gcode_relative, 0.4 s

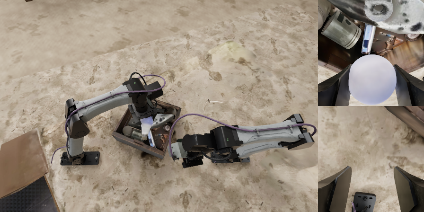R -15 -151 156, -6 50 -86, 98 19 4, 62. L 154 38 154, 2 0 -100, 42 -91 1, 57. Camera -157 -30 919, 46 0 -89, -1 -100 -1

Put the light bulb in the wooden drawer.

T1 G91 G1 X0.3 Y-0.4 Z-0.1 A-0.1 B0.0 C0.1 S61.7
T2 G91 G1 X-10.5 Y-26.1 Z-4.2 A-0.3 B0.1 C6.4 S42.1
